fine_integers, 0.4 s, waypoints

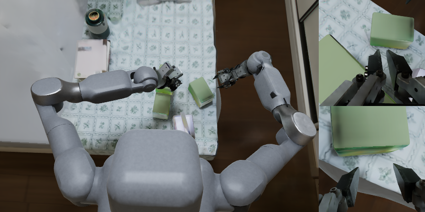R 546 -284 112, 3 43 -90, 83 50 26, 50. L 489 -82 228, 32 -52 -79, -82 -57 4, 11. Camera 19 -7 1353, 29 2 -96, 5 -100 0
54576,-28374,11164,-13669,-25621,-5964,4976,48946,-8196,22842,24022,-12280,7813,1123

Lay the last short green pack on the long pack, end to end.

54402,-28820,10740,-13740,-25602,-5827,4982,45165,-12404,19842,24611,-9896,8910,0
